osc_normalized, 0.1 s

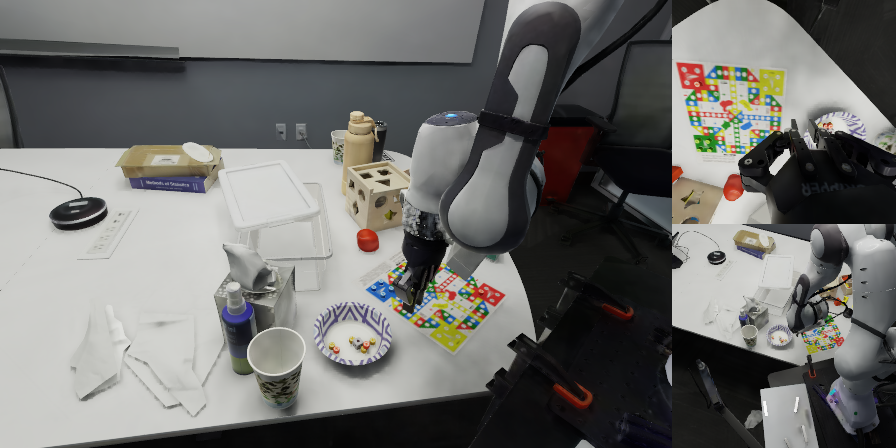R 401 62 94, -2 1 -100, -8 100 1, 25. Camera 167 515 590, 58 -59 -56, -70 -72 4

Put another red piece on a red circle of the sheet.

[0.032, 0.124, -0.033, -0.005, -0.006, 0.043, 0.43]
